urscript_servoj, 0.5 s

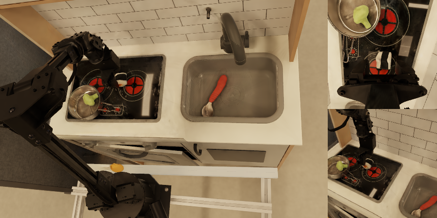R joints 17 20 21 3 49 97, 301 90 130, -2 0 -100, 99 11 -2, 49. Camera -3 -250 767, 30 28 -91, 8 -96 -27
servoj([0.2896, 0.3436, 0.3623, 0.0556, 0.8546, 1.6961])
rq_move(6)

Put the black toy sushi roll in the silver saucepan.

servoj([0.2834, 0.4059, 0.3645, 0.0569, 0.7993, 1.6830])
rq_move(0)
